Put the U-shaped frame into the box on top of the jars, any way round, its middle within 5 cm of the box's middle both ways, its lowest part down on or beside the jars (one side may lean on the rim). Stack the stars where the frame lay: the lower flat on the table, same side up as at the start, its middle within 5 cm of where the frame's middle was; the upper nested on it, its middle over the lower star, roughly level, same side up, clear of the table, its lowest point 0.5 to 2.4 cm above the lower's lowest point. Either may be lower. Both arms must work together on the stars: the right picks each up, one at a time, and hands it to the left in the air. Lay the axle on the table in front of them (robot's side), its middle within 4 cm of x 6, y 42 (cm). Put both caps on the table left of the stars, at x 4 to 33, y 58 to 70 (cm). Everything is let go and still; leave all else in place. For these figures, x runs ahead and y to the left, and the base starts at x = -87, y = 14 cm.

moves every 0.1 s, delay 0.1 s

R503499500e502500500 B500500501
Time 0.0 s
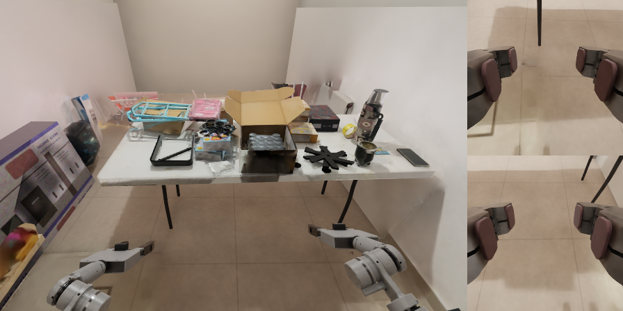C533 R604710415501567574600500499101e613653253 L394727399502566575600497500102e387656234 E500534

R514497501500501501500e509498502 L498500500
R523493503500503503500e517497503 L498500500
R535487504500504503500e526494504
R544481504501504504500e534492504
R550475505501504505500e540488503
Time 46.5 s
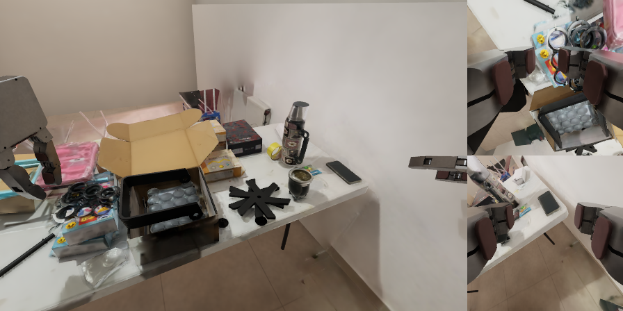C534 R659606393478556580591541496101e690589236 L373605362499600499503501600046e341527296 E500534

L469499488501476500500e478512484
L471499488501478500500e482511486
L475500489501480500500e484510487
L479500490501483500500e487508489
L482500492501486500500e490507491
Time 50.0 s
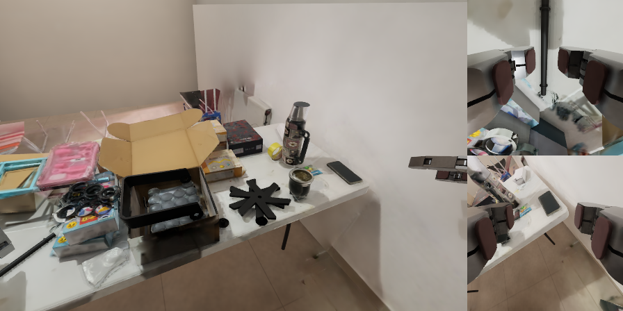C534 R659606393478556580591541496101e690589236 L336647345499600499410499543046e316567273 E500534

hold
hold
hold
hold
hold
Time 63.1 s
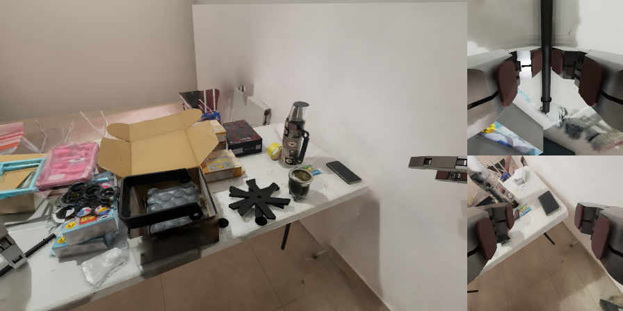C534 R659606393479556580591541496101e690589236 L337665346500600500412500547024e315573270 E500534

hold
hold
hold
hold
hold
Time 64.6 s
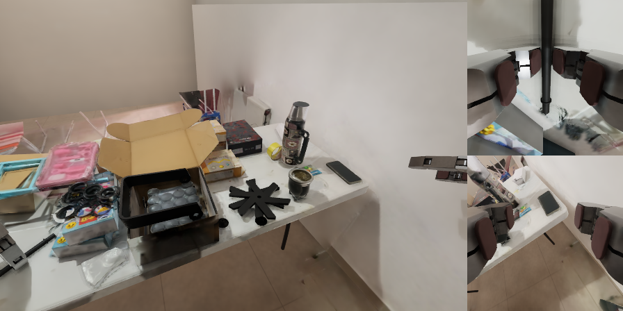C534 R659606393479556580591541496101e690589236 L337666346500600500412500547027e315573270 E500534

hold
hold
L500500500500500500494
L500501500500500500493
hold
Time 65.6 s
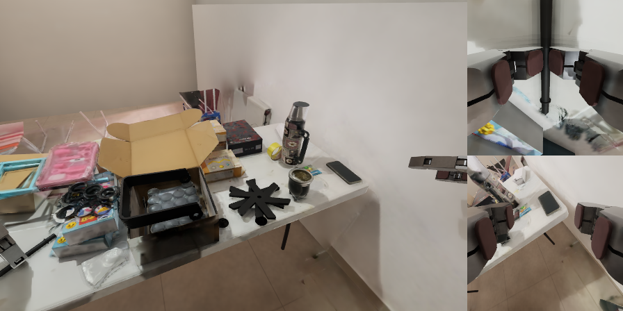C534 R659606393479556580591541496101e690589236 L337666346500600500412500547016e315573270 E500534

L500490501
L500490501
L500488500
L500487501
L500490501
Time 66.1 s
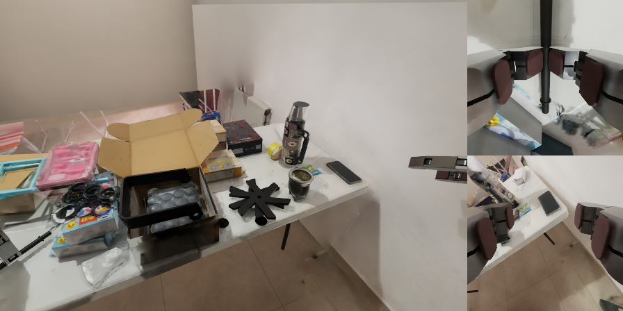C534 R659606393478556580591541496101e690589236 L336660345499600499411500546016e315572271 E500534

L500496501
hold
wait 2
L501501497500503500500e499500497
L503504487500509500500e495502487
L505507474501515500500e491503475
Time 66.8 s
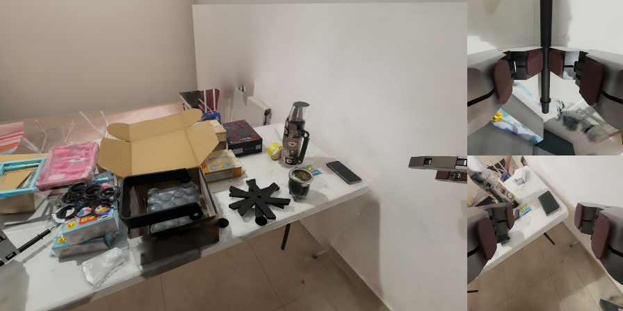C534 R659606393479556580591541496101e690589236 L337658345499600500414499550016e314571269 E500534

L508510462501520501500e488503465
L511512454500523501500e488502460
L513511450499524500500e490500458
L513509452499521500500e492498461
L512507459499517500500e495498468
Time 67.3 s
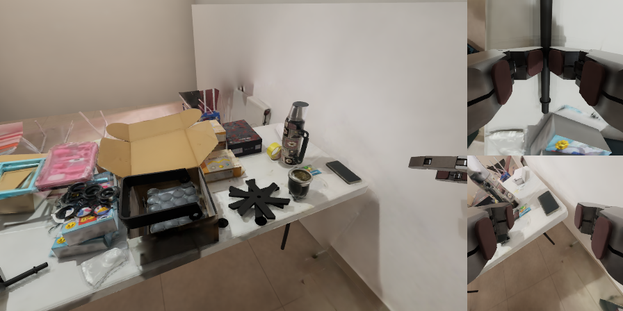C534 R659606393479556580591541496101e690589236 L343663323499600501441499581016e309572253 E500534

L507504474499510500500e497499480
L502502491500503500500e499500492
hold
hold
hold
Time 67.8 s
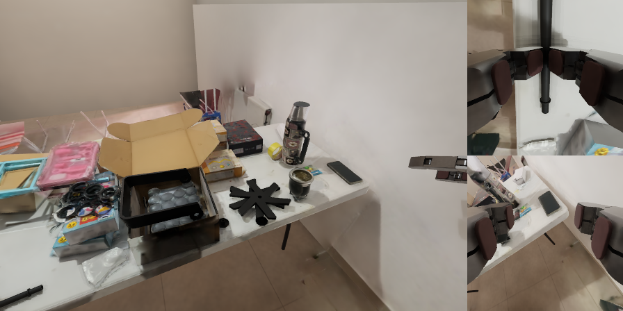C534 R659606393479556580591541496101e690589236 L346665314499600500451500587016e308571245 E500534

hold
L500498499500500500540
L500496499500500500540
L500495501500500500540
L500495501500500500540
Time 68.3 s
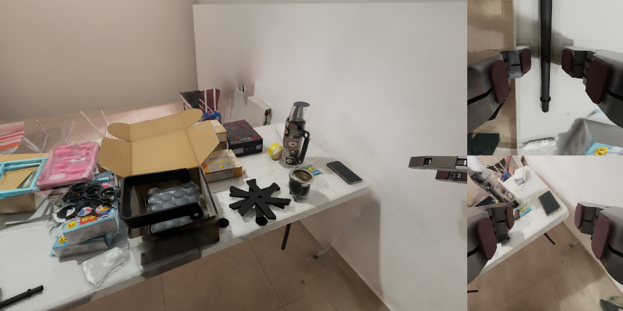C534 R659606393479556580591541496101e690589236 L346664314499600500451500587065e308571244 E500534

L500495501500500500527
L500495500500500500510
L500497500
hold
hold
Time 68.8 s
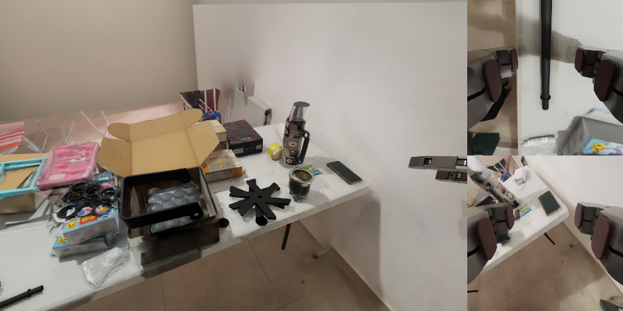C534 R659606393479556580591541496101e690589236 L345662314499600500451500587101e308571245 E500534

hold
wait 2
L500487502e500499505
L500457503e502495516
L501435503e503490523
L500445501e502490519
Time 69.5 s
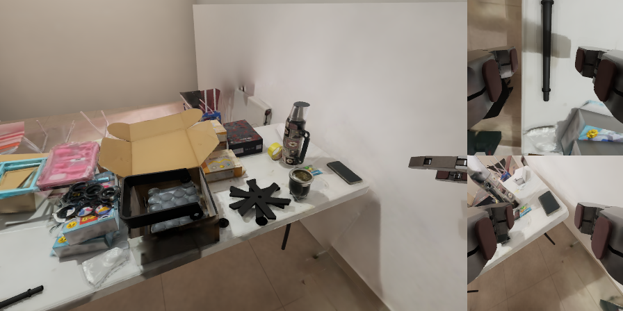C534 R659606393479556580591541496101e690589236 L345650313499600499451501587101e308570248 E500534

L500474503e501495508
L500495502
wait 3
B497503501
B493506502
B489510503
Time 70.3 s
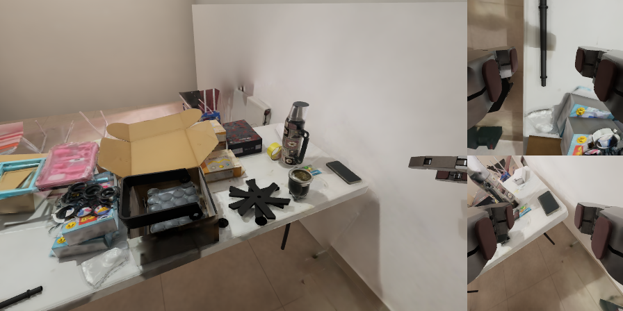C534 R658606393478556580591541496101e690589236 L345639314499600501451499587101e309568252 E500534

B486512503
B485513503
B485513504
B485513504
B485513504
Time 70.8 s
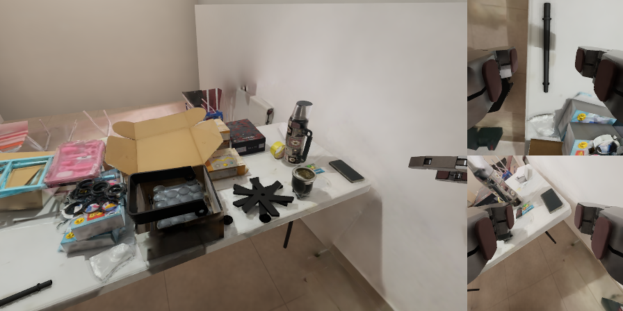C533 R659602394478556580591541496101e691585237 L347636315499600501451499587101e310564253 E500534

B485513504
B485513504
B485513504
B485513504
B485513504
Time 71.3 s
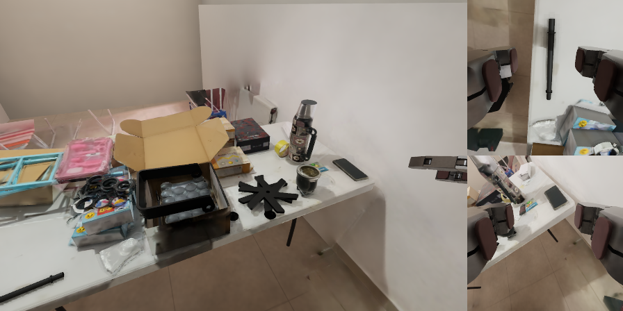C533 R657605395478556580591541496101e689588238 L345638314499600501451499587101e308567252 E500534

B485513504
B485513504
B485513504
B485513504
B484513504
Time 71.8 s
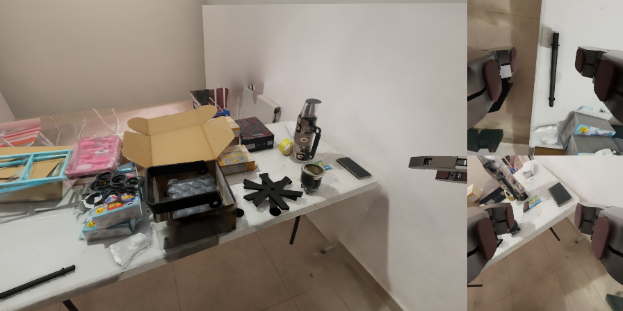C534 R658606392478556580591541496101e689590236 L345640314499600501451499587101e308569252 E500534

B484513504
B484513503
B485513503
B485513504
B485513504
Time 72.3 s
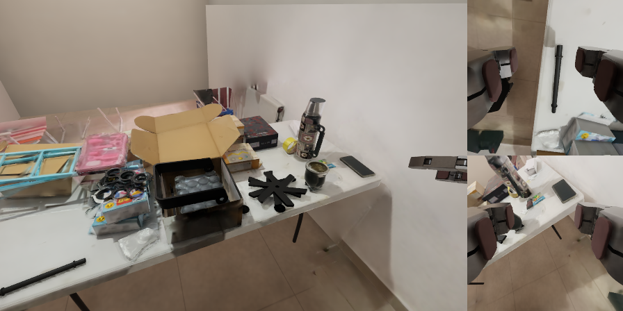C533 R659605396478556580591541497101e692588240 L347639315499600501451499587101e311567252 E500534

B485513504
B485513504
B485513504
B485512504
B485512504
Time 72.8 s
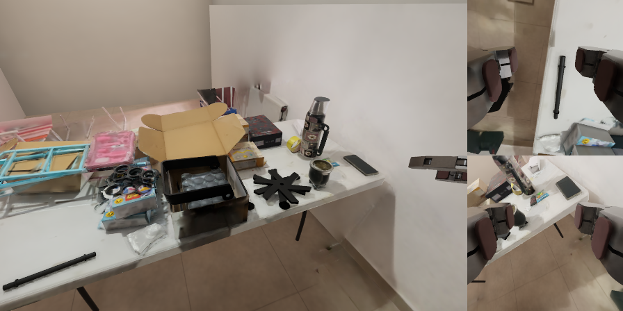C534 R655606396478556580591541496101e687589240 L343639317499600501451499587101e306568255 E500534

B485513504
B485513504
B485513504
B484513504
B485513504
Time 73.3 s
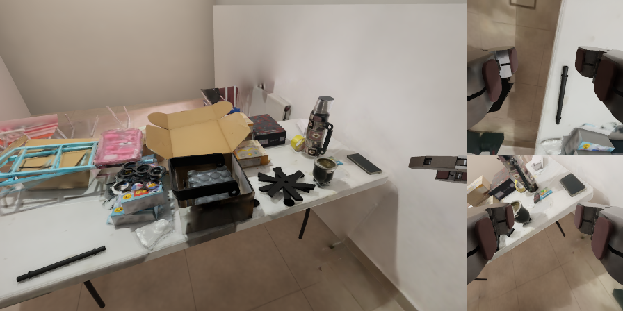C534 R657605393479556580591541496101e688588237 L344639315499600501451499587101e307567253 E500534

B485513503
B485513503
B485513504
B484513504
B484513504
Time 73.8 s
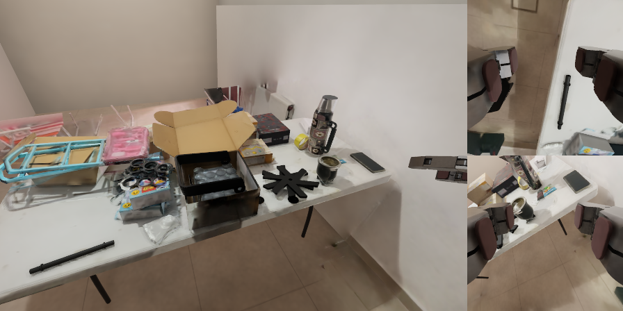C533 R657602392479556580591541495101e687585235 L343636318499600501452499588101e306564256 E500534

B485513504
B485513504
B485513504
B485513504
B485513504
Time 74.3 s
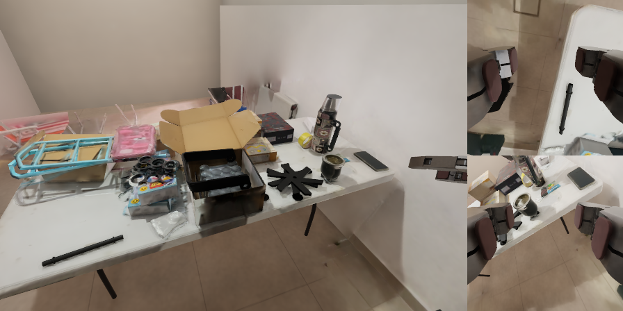C534 R658606394478556580591541496101e690590237 L345640314499600501451499587101e308568252 E500534

B485513504
B485513504
B485513503
B485513504
B485513504
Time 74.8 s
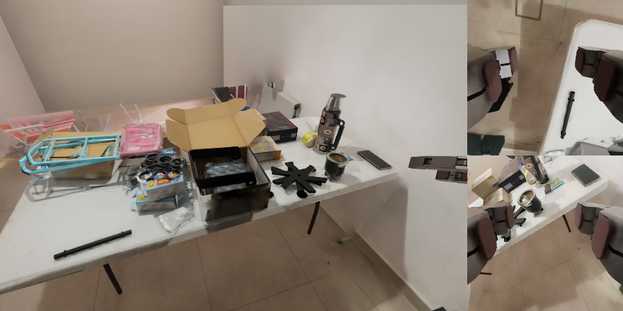C533 R659605391480556580591541495101e688589234 L345639317499600501453499588101e308568255 E500534

B485513504
B484513504
B484513504
B484513504
B485513504
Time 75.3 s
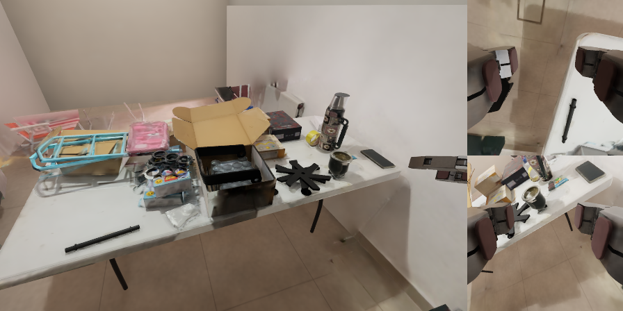C533 R660604392478556580591541496101e691587235 L347637313499600501451499587101e310566251 E500534

B485513504
B485513503
B485513504
B485513504
B485513504
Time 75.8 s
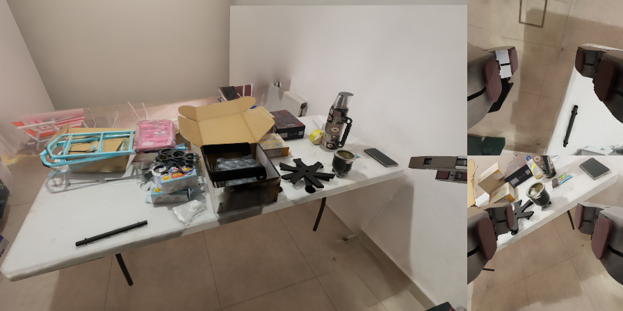C534 R658605393479556580591541495101e688588236 L344639317499600501452499588101e307567255 E500534

B485513504
B485513504
B485513504
B485513504
B485513504
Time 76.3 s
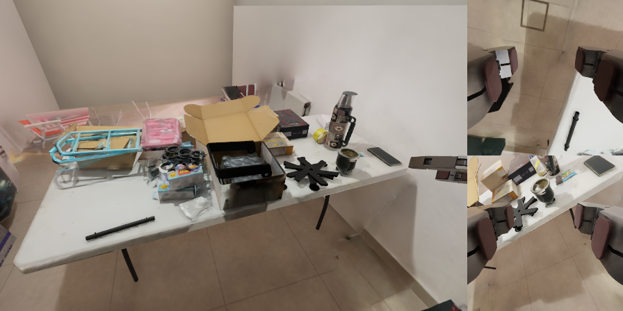C533 R655609394478556580591541496101e686593237 L342643315499600501451499587101e305571253 E500534

B485513504
B488510503
B492507502
B496504501
hold
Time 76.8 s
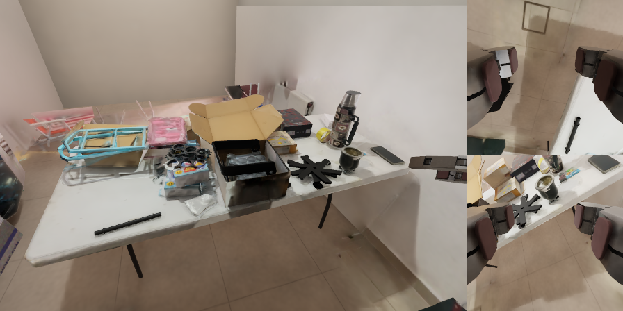C533 R658604393479556580591541495101e688587236 L344638317499600501452499588101e307566255 E500534

hold
hold
R502501503e499502500
R505505513502501500500e498507503
R509509525505502499500e495514506
R511515534506502498500e493520510
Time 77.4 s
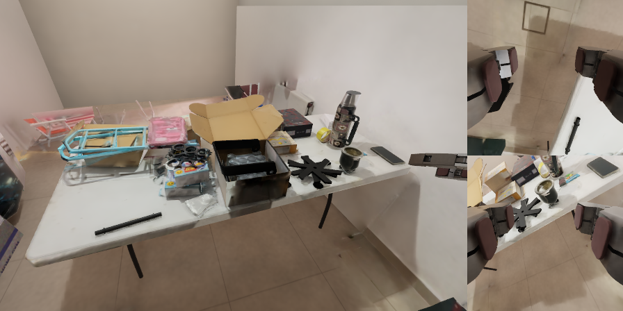C533 R660603397480553582591540496101e687589238 L344638317499600501452499588101e307566255 E500534

R510521541507503498500e490525513
R508526545509503497500e486530514
R501530546509502495500e483533514
R492536543509500493500e480535515
R481536540510498492500e477537513
